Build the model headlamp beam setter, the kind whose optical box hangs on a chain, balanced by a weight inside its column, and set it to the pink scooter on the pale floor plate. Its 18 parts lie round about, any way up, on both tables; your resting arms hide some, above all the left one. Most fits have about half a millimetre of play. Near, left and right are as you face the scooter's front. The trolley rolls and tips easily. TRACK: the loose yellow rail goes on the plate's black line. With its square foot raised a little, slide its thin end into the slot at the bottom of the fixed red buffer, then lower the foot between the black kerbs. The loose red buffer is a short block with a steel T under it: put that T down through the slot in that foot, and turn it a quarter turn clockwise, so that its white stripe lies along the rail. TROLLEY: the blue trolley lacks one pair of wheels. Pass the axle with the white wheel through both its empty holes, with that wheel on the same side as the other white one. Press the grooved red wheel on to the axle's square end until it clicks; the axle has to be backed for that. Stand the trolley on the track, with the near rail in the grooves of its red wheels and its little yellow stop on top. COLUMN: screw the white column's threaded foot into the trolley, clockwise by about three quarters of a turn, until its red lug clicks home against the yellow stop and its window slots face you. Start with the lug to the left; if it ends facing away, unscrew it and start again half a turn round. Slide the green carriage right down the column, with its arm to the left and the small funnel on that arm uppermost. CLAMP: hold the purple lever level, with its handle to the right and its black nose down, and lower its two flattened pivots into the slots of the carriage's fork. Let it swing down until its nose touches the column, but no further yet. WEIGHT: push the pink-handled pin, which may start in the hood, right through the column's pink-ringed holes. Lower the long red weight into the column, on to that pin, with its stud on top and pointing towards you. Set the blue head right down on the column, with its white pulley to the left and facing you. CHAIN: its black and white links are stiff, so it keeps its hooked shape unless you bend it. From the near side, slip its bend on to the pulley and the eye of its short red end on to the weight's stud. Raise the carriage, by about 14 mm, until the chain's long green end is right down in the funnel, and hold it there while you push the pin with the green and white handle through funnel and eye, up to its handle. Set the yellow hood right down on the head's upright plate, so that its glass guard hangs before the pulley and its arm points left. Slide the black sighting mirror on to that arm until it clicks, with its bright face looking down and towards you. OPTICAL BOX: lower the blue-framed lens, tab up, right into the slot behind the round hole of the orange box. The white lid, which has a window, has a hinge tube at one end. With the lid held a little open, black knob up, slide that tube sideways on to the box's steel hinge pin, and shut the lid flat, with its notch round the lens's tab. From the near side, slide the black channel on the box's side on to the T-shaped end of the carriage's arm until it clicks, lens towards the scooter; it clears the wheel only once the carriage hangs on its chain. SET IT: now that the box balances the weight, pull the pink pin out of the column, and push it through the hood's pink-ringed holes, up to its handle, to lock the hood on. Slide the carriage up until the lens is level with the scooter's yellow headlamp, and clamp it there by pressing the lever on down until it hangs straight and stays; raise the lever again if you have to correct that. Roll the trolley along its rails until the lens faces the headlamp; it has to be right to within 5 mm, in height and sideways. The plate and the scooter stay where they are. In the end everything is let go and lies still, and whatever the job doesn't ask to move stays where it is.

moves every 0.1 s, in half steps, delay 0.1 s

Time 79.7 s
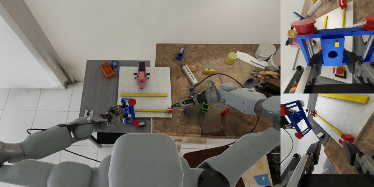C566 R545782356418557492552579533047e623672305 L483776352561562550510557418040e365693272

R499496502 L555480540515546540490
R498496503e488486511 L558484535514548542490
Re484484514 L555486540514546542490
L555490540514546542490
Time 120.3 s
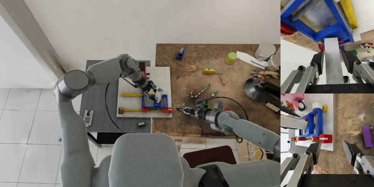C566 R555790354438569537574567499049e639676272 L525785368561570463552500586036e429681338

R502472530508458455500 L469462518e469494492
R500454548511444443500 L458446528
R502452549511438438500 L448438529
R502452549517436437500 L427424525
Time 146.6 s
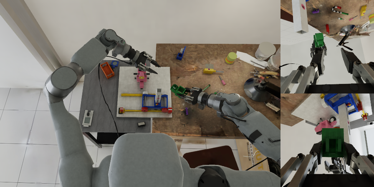C566 R544751367425552540449494414038e641685260 L524738390584544470537492592036e423673336

R414458516509438501490
R414474512509442501490
R417486511507446500490 Le494510498
R441502507504462500490 Le493510500
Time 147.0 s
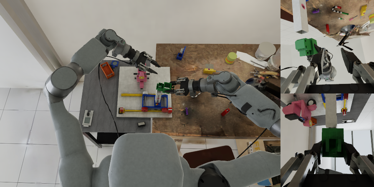C566 R526745368414550507491498400038e636676284 L524738390584545469538492592036e423674336

R461510508503478499490e470500562
R485514505500490500490
R491508503
R499504502
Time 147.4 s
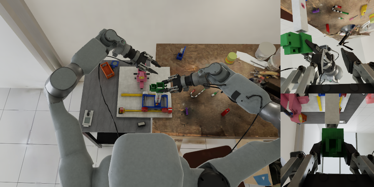C566 R522747369413550499500499400038e630675295 L524738390584544470537492592036e423675336

hold
R497496501
R497496501
R497498501
R497498501
R497496501
R497496501
R497498501
R497498501
R497496501
R497496501
R497496501
R497498501
R497498501
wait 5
R498502499
R497506501501502498490
R499510502
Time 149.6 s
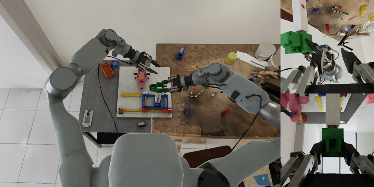C566 R521747369413550500500500400038e630675296 L524738390584544470537492592036e423675336

R499512497
R501514498500502500490
R501512498
R500510496
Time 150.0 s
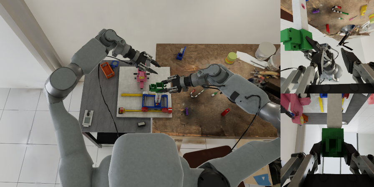C566 R521749369414550501499501400038e630675296 L524738390584544470537492592036e423675336

R502512497
R502514497
R504512498
R504516498
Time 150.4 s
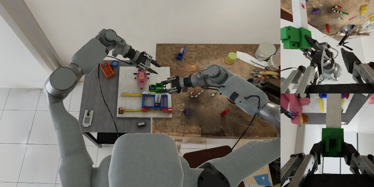C566 R521749369413550501499501400038e630676296 L524738390584544470537492592036e423675336

R504518498
R503518499
R502512501
R503512499
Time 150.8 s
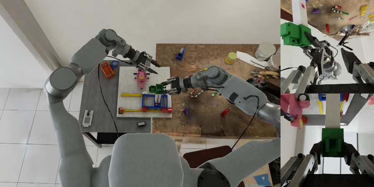C566 R521752369413550501499500400038e630676296 L524738390584544470537492592036e423675336

R503512499
R501514498
R500512500
R500510500
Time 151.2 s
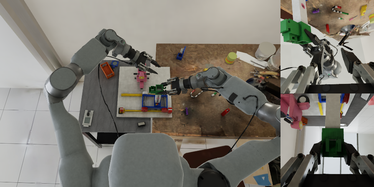C566 R521754369413550501499500400038e630677297 L524738390584544470537492592036e423675336

R503510499
R503510499
R503506499
hold
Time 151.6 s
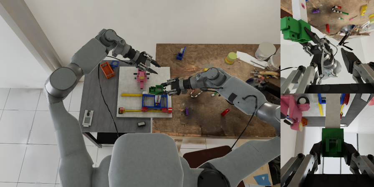C566 R521755369413550501499500400038e630677297 L524738390584544470537492592036e423675336

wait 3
R500514500
R500526500
R500544500
R502554501
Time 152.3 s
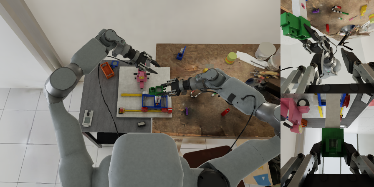C566 R521758369413550501499501400038e629678298 L524738390584544470537492592036e423675336

R503560499
R503560499
R501560498
R501556498
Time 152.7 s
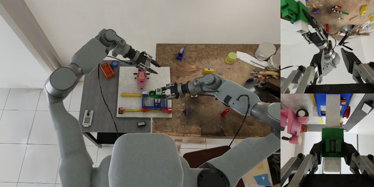C566 R521769369413550501499501400038e627682302 L524738390584544470537492592036e423675336

R503538499
R502530501
R500530500
R501530498
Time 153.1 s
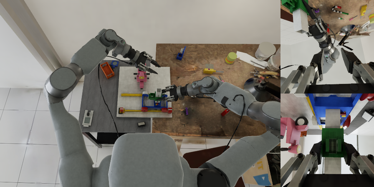C566 R521777369413550501499501400038e626685304 L524738390584544470537492592036e423675336

R501524498
R500518500
R500516500
R500514500
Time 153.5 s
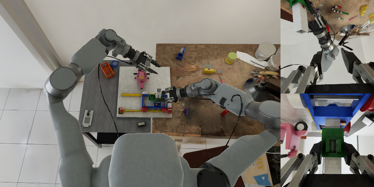C566 R521781369413550501499500400038e625686306 L524738390584544470537492592036e423675336

R500512500
R501512498
R501512498
R500510500
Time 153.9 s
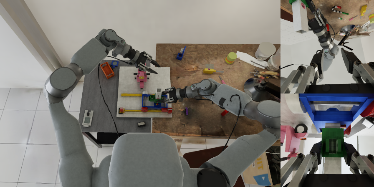C566 R521783369413550501499500400038e624687306 L524738390584544470537492592036e423675336

R500506500
hold
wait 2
R500506500
R500510500
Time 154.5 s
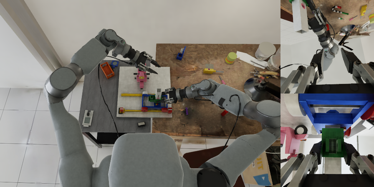C566 R521784369413550501499500400038e624688307 L524738390584544470537492592036e423675336

R501512498
R500510500
R500506500
hold
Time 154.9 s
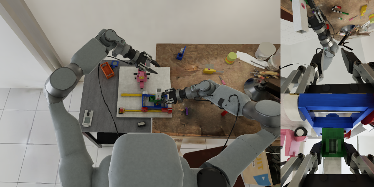C566 R521786369413550501499500400038e624689307 L524738390584544470537492592036e423675336

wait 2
R500502500500500500514
R500502500500500500509
R500502500500500500507
hold
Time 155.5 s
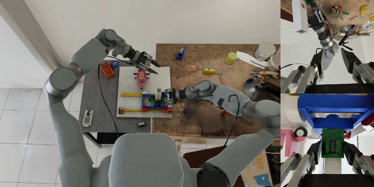C566 R521786369413550501499500400045e624689307 L524738390584544470537492592036e423675336

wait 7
R506496499
R510494499
R526484500
R539478499
R549472501
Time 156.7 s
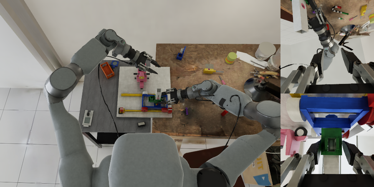C566 R524784369413550501499500400046e625688305 L524738390584544470537492592036e423675336

R552470500500502500500
R553476498498514496500
R552484493494522494500
R549498479489536491500
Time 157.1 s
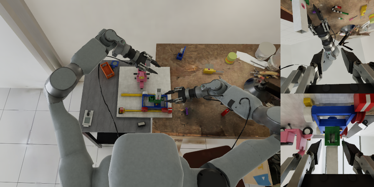C566 R535780369415552506493499400046e630685297 L524738390584544470537492592036e423675336

R548506476487550487500
R544510464484556485500
R536508462484556485500
R535508461484556488500
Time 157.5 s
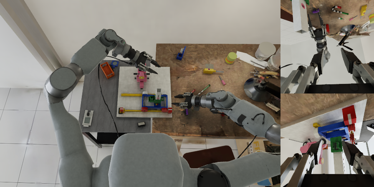C566 R548783365431564533451492413046e639684276 L524738390584544470537492592036e423675336

R536510462484558488500
R538512463484558485500
R535510461484556485500
R535510463485556486500
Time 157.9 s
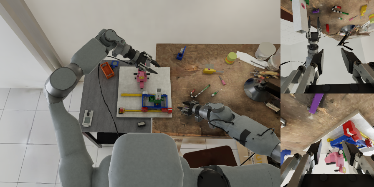C566 R559787359458576550418492444046e642686264 L524738390584544470537492592036e423675336

R537512464485556486500
R534514465484552488500
R528510471487548487500
R519506481489532491500
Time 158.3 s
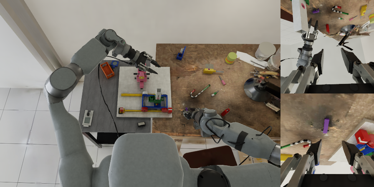C566 R568790353489584553402498483046e641686267 L524738390584544470537492592036e423675336

R506504487493516496500
R507500497499508497500
hold
hold
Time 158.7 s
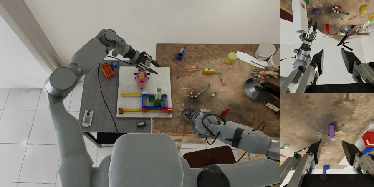C566 R569791352494586551400500490046e640685272 L524738390584544470537492592036e423675336

hold
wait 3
R499514502500500500487
R499526502500500500487
R500540500500500500491
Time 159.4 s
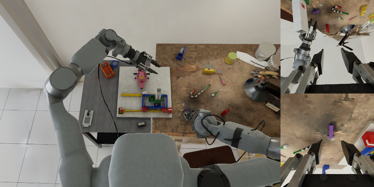C566 R569792352494585552401500490039e640685273 L524738390584544470537492592036e423675336

R502542501
R503538499
R503526499
R502520501
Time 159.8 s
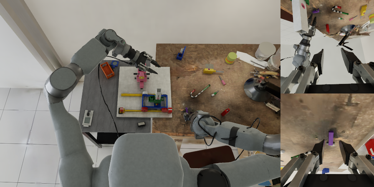C566 R569798353494585552401500490034e639686278 L524738390584544470537492592036e423675336

R501518506
R501516506
R501514506
R501510503
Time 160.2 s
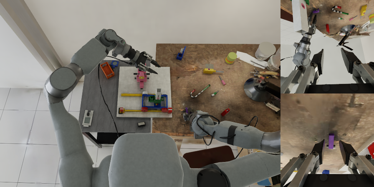C566 R568801354494585552401500490034e638687280 L524738390584544470537492592036e423675336

R502510504
R501510503
R501512506
R501510503
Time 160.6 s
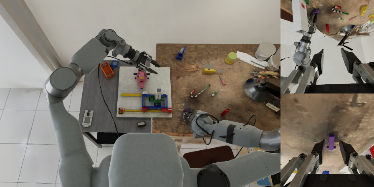C566 R568803355494585552401500490034e637687282 L524738390584544470537492592036e423675336

R502506501
hold
hold
hold
R501504498500502500466
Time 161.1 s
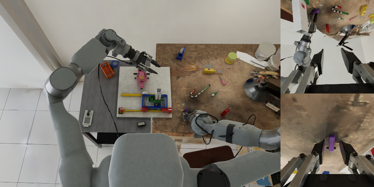C566 R569803355494585552401500490034e637687283 L524738390584544470537492592036e423675336

R500506500500502500466
R501504498500500500477
R503504499500500500490
R504504498500500500490
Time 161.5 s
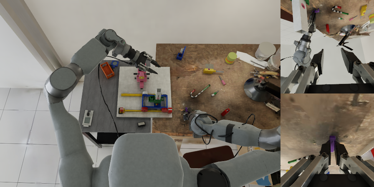C566 R568804356494585553400499490011e637687284 L524738390584544470537492592036e423675336

R504502498500500500490
R502502497
R504504498
R504504498
R502502497
R503502495
R505504496
R504504498 L509494494496498495500
R502502497 L520488487489496491500
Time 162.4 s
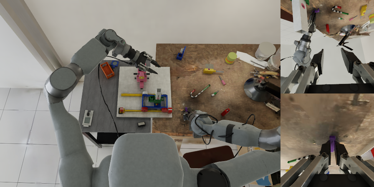C566 R568804356494585553401499490011e637687283 L524738390585544470537492593036e422675336

R502502497 L547474468476492482500
R504504498 L569460456465488473500
R504504498 L584452442457486467500
R502502497 L590448437452484464500
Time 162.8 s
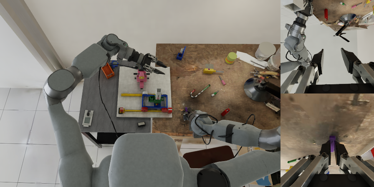C566 R568804356494585553401499490011e637687283 L537729384594521472527508596036e419680335

R503502495 L586450436451486466500
R504502498 L578454441448486467500
R504504498 L562462454445484472500
R502502497 L549472460442486475500
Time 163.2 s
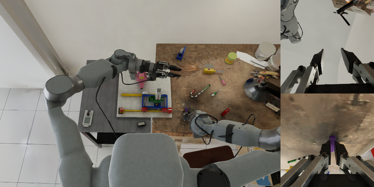C566 R568804356494585553401499490011e637687283 L552719375598489483520538590036e415690334

R503502495 L537478469443488478500e480564487
R504504498 L532482473442488479500e482566484
R504504498 L523490479441488481500
R503502495 L520498477440490483500
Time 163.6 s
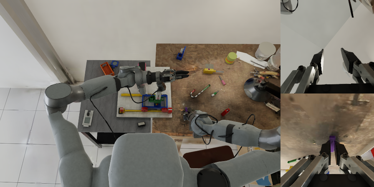C566 R568804356494585553401499490011e637687283 L558715373596473500518565573036e412700331

R503502495 L514508478439492484500
R504504498 L511512479439494484500
R504504498 L506522480439494484500
R502502497 L504528479439494484500
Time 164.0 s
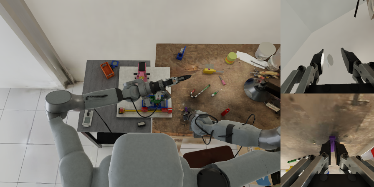C566 R568804356494585553401499490011e637687283 L560717371592467523524590536036e409711327

R502502497 L500536478438492486500e484566466
R504502498 L497538475438492486500e484566461
R505504496 L493544474438492486500
R502502497 L491550473438494486500
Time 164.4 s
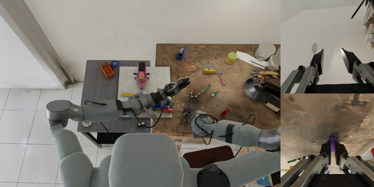C566 R568804356494585553400499490011e637687283 L559726368586473543532595495036e407723321

R502502497 L485560471439492487500
R502504497 L482566469439490487500
R502496497 L479574465438488489500
R502490497 L476578463439486492500e486560441
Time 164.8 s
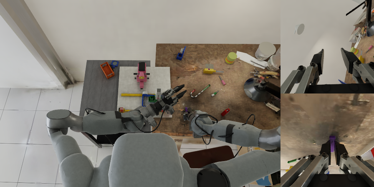C566 R568804356494585553400499490011e637687283 L555740364580489558541581458036e404733312

R498474499498494499490 L470586457439484494500e484560433
R494460506498490496490 L465592454441484496500
R476452515496472495490 L459598450446482499500
R462450523497456493490 L451602450448480503500
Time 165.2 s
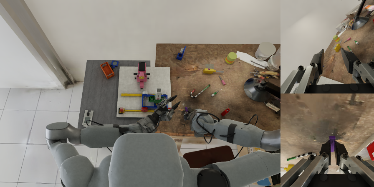C566 R567800355492586550401501483011e638685281 L549757358573511567549560437036e402742302

R457450530495446492490 L447600449452480508500
R453454532494440491490 L440596452457480511500
R455452537495438490490 L442584458466482512500
R456454536493438488490e466436561 L444578462471484512500
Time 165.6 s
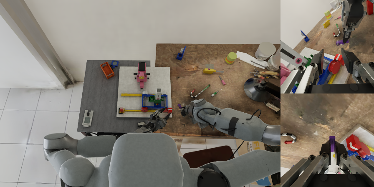C566 R557792358478590538417503445011e636680285 L537778349561538569556542428036e399747291

R456454536493438488490e451418573 L462552473481488507500
R461456535494438487490 L478532483488492504500
R464460534494440487490 L491514492494498501500
R460460533491438487490e410406578 Le499486521
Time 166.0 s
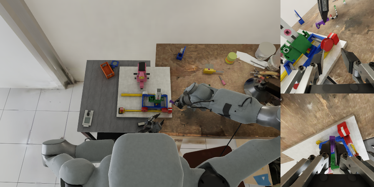C566 R545783363470594517456503410011e624664300 L529789344554550568559536427036e397748286

R460462533493442488490e398404575 Le501484529
R471466538496446488490
R478484526498462492490
R485496524499476494490
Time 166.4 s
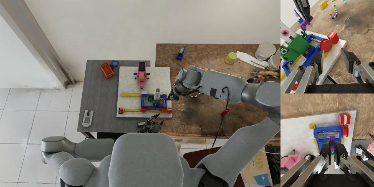C566 R538777367473596502490500400011e609652311 L529789345554549568559536427036e396747289

R494506510499490497490 Le504488524
R498510506 Le503484528
R500506500e491494503
Re491492503
